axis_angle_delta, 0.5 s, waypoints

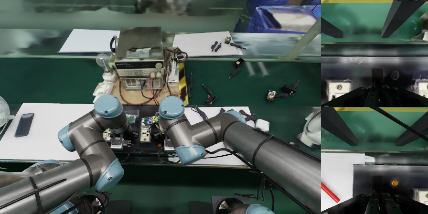R 299 -32 80, 0 0 -100, 0 100 0, 0. L 303 160 78, 0 0 -100, 1 100 0, 1. Camera 73 -3 755, 53 1 -85, 2 -100 0

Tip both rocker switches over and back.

right gripper: 0.0
left position: -0.1 0.1 -0.4; rotation: 0.47 0.88 -0.03 0.1; gripper: 0.0
